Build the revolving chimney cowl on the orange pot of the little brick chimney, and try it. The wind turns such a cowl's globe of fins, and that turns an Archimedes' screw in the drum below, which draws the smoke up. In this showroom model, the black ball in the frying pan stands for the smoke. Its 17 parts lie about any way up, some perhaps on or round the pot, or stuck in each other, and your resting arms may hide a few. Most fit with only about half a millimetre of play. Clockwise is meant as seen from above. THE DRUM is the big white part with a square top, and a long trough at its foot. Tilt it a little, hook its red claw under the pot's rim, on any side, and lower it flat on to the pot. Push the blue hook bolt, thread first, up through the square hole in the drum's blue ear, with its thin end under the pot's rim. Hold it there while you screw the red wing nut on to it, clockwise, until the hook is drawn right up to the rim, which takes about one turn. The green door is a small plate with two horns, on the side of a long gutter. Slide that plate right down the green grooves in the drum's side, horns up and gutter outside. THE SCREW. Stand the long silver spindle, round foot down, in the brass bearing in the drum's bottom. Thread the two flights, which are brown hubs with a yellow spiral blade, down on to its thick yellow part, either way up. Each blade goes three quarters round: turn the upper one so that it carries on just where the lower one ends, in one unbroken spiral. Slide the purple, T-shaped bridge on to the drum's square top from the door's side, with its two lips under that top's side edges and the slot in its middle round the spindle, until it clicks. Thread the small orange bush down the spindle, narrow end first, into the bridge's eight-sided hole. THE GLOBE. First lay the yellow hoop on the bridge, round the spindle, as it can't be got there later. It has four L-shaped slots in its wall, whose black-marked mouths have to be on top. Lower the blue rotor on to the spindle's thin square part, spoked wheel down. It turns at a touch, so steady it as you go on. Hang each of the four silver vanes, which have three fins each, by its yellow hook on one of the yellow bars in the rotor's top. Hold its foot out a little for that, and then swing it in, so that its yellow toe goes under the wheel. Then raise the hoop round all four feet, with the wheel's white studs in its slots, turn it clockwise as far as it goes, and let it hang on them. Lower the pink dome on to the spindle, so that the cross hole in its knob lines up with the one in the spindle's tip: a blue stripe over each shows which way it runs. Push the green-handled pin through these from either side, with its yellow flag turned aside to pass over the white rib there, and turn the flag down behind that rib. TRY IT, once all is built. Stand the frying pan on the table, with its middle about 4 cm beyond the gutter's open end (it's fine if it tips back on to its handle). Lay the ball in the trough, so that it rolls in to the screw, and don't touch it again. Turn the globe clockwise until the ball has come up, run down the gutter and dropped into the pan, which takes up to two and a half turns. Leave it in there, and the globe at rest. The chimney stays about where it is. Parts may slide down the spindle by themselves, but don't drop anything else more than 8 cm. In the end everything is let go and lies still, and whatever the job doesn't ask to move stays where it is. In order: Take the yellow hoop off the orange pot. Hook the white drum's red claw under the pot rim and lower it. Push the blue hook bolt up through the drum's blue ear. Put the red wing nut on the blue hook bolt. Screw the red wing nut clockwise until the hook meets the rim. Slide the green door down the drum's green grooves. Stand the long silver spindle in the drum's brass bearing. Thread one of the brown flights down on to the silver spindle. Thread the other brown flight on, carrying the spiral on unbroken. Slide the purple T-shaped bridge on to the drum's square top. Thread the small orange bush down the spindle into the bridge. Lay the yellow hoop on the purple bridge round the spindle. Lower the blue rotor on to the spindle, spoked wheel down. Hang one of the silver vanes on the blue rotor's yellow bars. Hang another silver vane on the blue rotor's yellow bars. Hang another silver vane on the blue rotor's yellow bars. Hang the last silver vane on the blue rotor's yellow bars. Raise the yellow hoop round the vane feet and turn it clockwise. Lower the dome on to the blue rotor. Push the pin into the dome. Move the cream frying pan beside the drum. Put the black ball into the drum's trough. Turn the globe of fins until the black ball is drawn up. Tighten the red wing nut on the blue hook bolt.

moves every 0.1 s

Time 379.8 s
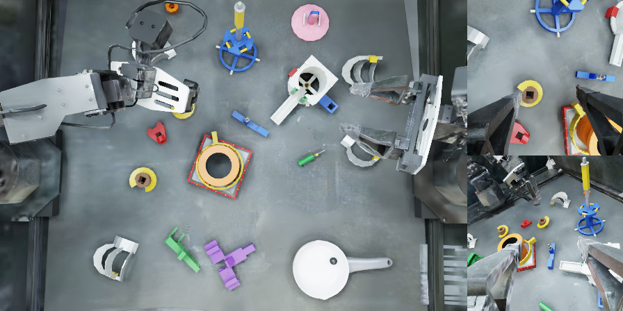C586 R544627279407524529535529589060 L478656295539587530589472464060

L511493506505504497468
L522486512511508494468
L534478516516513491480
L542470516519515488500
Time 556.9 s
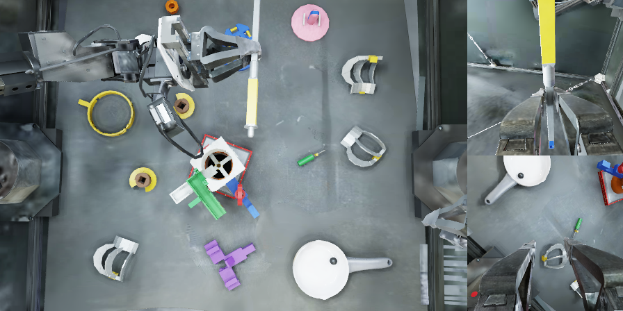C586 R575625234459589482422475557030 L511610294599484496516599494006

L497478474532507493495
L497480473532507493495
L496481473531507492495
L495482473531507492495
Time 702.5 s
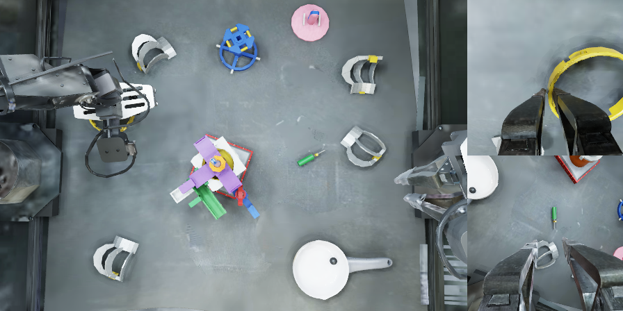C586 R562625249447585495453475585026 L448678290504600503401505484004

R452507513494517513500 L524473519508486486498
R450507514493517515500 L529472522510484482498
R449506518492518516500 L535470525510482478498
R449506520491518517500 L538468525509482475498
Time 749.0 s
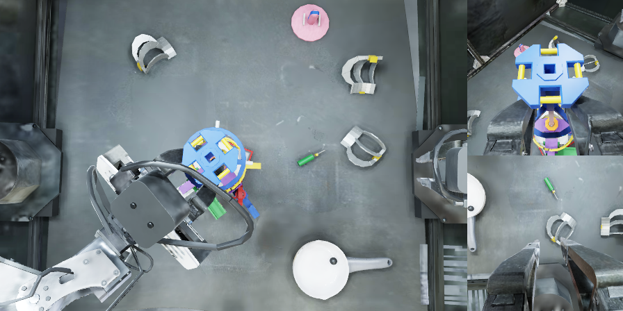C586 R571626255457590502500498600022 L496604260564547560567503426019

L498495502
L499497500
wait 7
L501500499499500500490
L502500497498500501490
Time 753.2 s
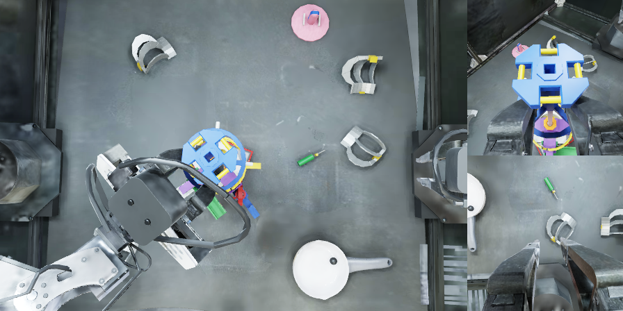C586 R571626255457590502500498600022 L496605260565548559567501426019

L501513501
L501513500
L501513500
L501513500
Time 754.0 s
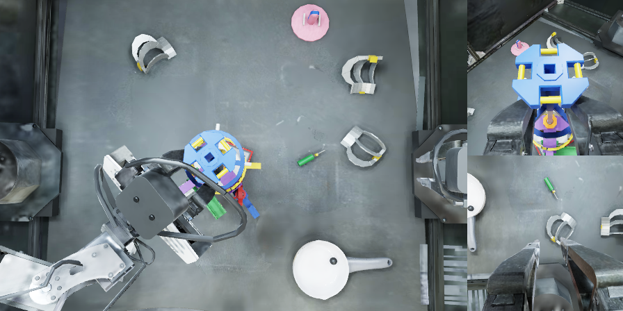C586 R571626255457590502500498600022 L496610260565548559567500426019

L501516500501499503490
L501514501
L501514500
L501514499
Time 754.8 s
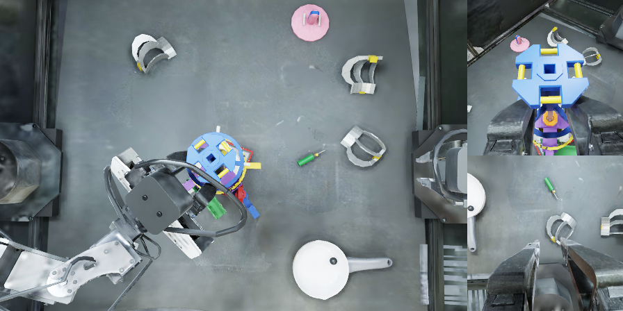C586 R571626255457590502500498600022 L496616260565548559567500426019

L501514499
L501514499
L500514500
L500516499
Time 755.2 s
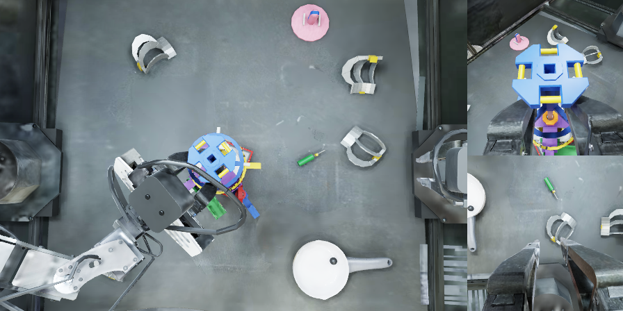C586 R571626255457590502500498600022 L496618260565548559567500426019

L500516500
L501516500
L501515499
L500514499
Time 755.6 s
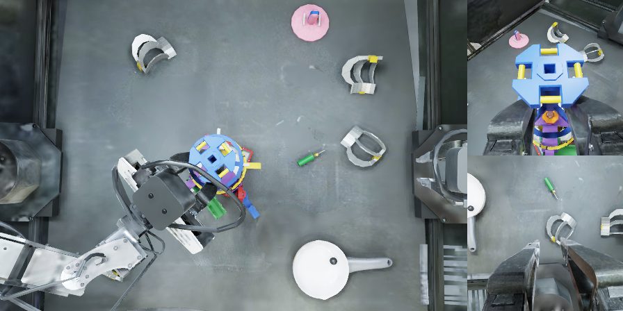C586 R571626255457590502500498600022 L496621260565548559567500426019

L500514500
L500515499
L500515499
L500515499
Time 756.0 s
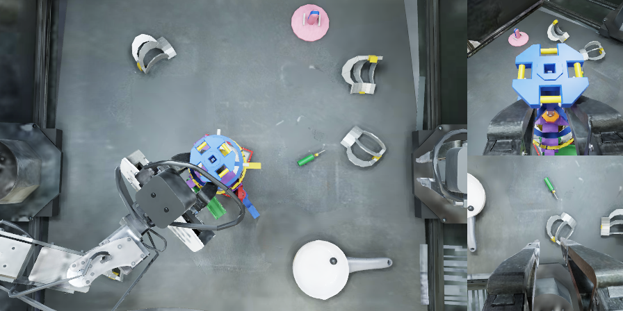C586 R571626255457590502500498600022 L496624260565548559567500426019

L500515499
L500516499
L500514499
L500514498
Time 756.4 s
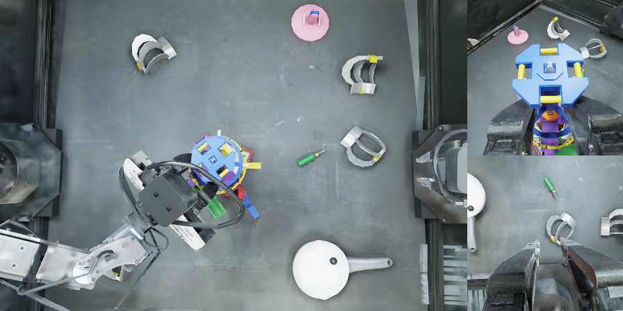C586 R571626255457590502500498600022 L496627260565548559567500426019

L500514499
L500516498
L500516498
L499515499
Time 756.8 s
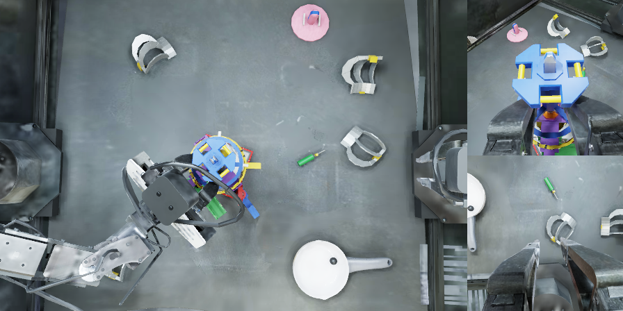C586 R571626255457590502500498600022 L496630260565548559567500426019

L499515499
L499514498
L499512499
L500508499
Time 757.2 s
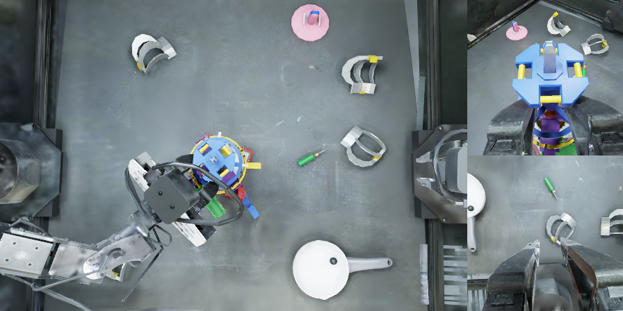C586 R571626255457590502500498600022 L496632260565548559567500426019

L499508498
L499507499
L500506499
L499508499
L500507498
L499507499
L499507499
L499507499
L500506499
L499506499
L499506499
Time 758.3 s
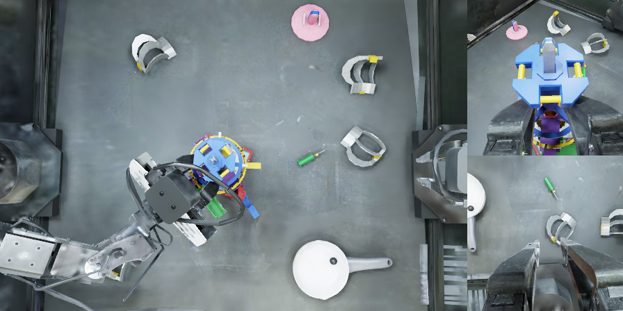C586 R571626255457590502500498600022 L496632260565548559567501426019

L499505499
L499505499
L500504499
L499506499
L499505499
L499505500
L499504500
L499505499
L499504500
L500504499
L499505500
L499505499
L499505499501501502514
L499505500501500502513
L499504500501500501511
L499504499
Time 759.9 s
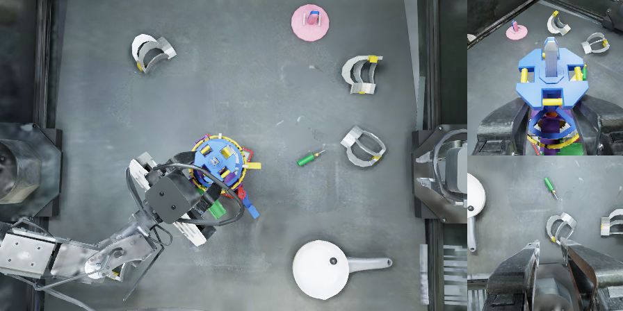C586 R571626255457590502500498600022 L496632260565548559567501426031

L499504499
L499504499
L499504500
L494498493
L487493488
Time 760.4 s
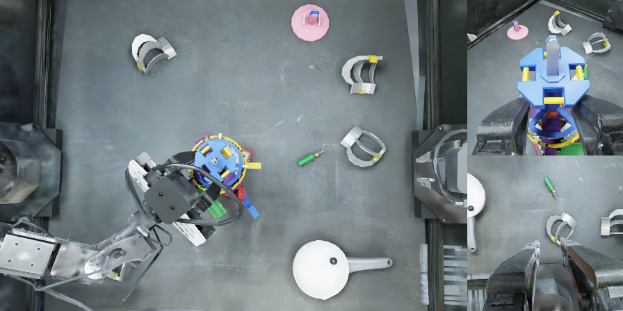C586 R571626255457590502500498600022 L495632260564548560568502426031

L482488481501501502500
L480486479501502502500
L479490480503504505490
L479494481504505507490
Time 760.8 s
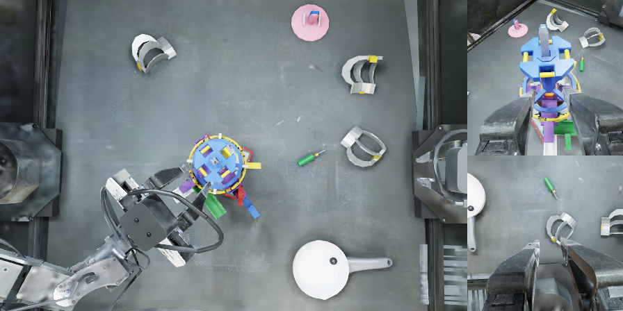C586 R571626255457590502500498600022 L490628254565548559566504425028

L480498480507509511493
L480503481509512515500
L481507482512516518500
L481509482513517520500
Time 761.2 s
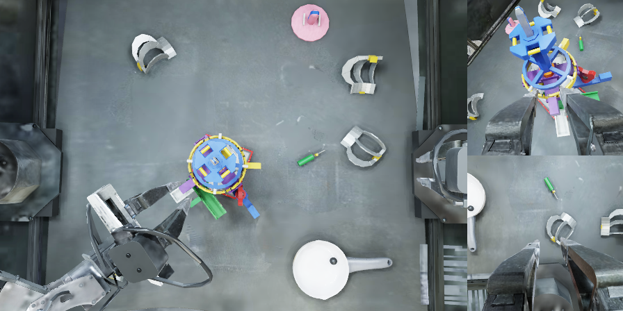C586 R571626255457590502500498600022 L483628247564553555549527417021

L482510482514519520500
L482512481514520521500
L482512480513521520500
L481514479513522520500
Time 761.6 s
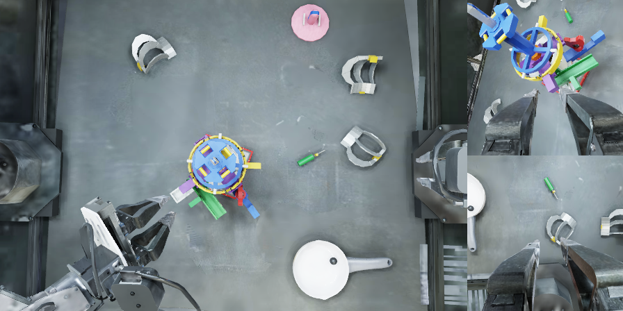C586 R571626255457590502500498600022 L478631242563559550522548415021

L479514476513523519500
L477517473512524518500
L473519468511525517500
L470522465511526517500
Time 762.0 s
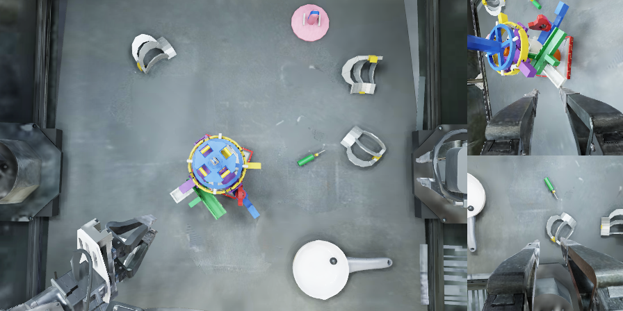C586 R571626255457590502500498600022 L469637232563566541480564426021

L465523464511527516500
L462524463511528516500
L459525465511528515500
L458525468512528515500
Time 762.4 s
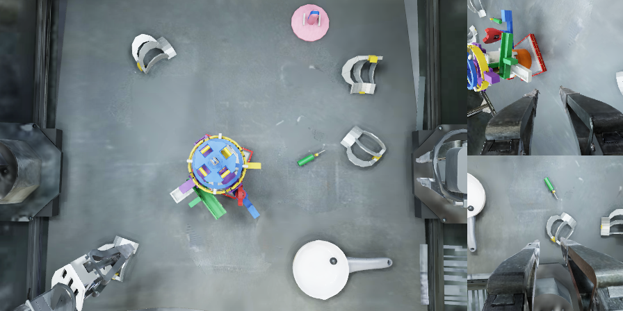C586 R571626255457590502500498600022 L457645220562573529446567449021

L457524472511527514500
L455524475512527513500
L456523479512527512500
L456523483512527512500
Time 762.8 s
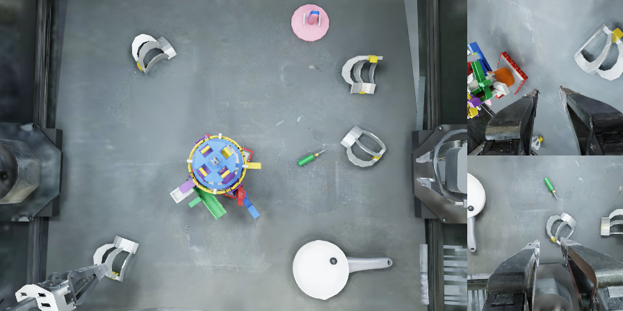C586 R571626255457590502500498600022 L444651212559578521426563477021

L462523488511524511500
L466524492511522510500
L477523496509517507500
L484523499507513505500
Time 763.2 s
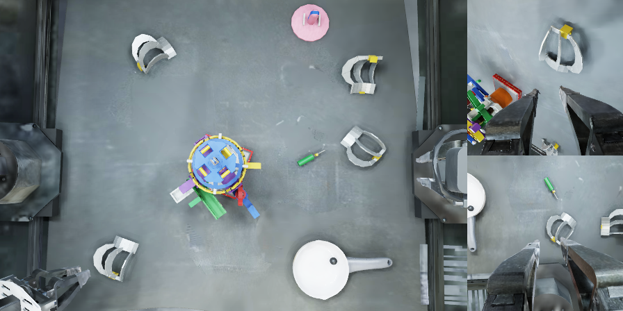C586 R571626255457590502500498600022 L433659208556582514417555509021

L493523502505507504500
L499522504504504503500
L500515503503502502500
L500510504
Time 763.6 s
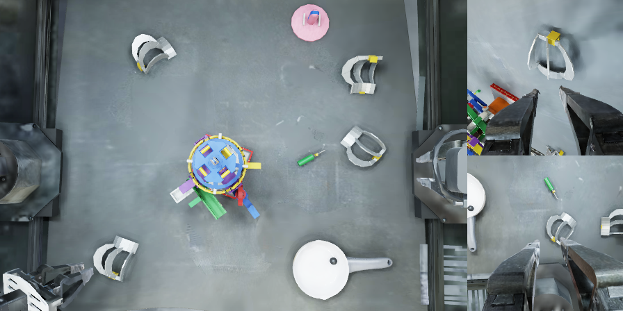C586 R571626255457590502500498600022 L433664208555582513417553515021

L499506504
L499505504
L499505504
L498506504
L499505504
L498505504
L498505503
L498505504
L498505503
L499505503
L498505503
L498505503
L498505503
L499505503
L498505503
L498505503
L498505504
L499504503
L498505504
L499505503
L499505503
L499504504
L498505503
L502511505
L506516505
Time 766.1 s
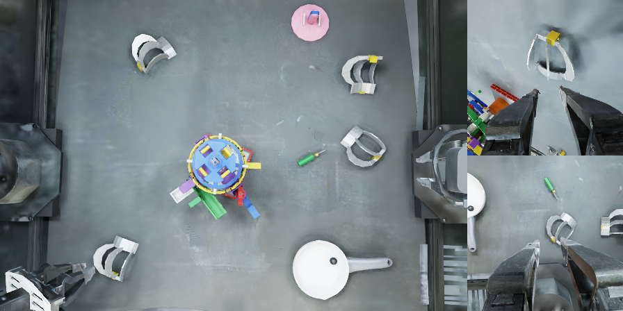C586 R571626255457590502500498600022 L433665208555582513417553516021

L509520507
L509521507
L505516507
L504515507501498502500
